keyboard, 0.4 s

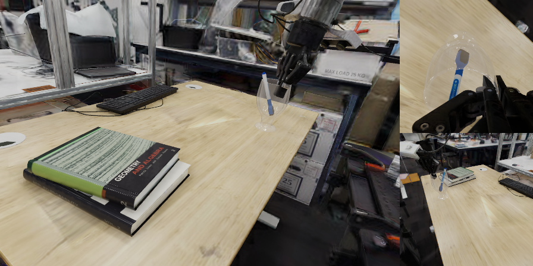R 224 141 590, -21 98 -7, 8 -5 -100, 8. Camera 346, 5 43 90, 99 -11 0

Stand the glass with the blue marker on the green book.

> a18 s33 x8
